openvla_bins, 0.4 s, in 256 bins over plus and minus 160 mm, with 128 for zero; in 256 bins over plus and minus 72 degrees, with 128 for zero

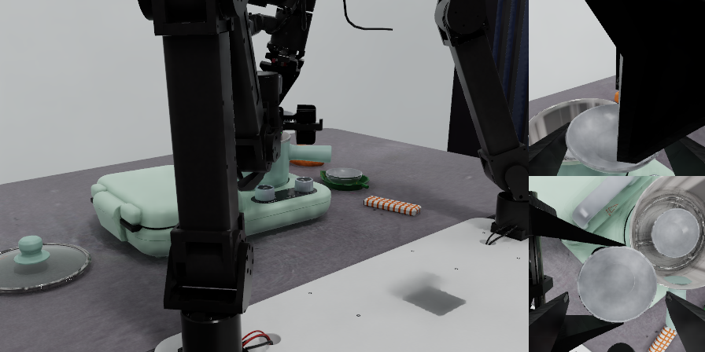R 20 -125 947, -20 92 32, 11 -31 94, 87. L 10 -95 952, 12 -26 96, 99 3 -11, 77. Camera 361, 0 -96 -27

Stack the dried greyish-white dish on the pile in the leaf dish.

127 135 131 127 128 128 255 128 128 128 128 128 128 189
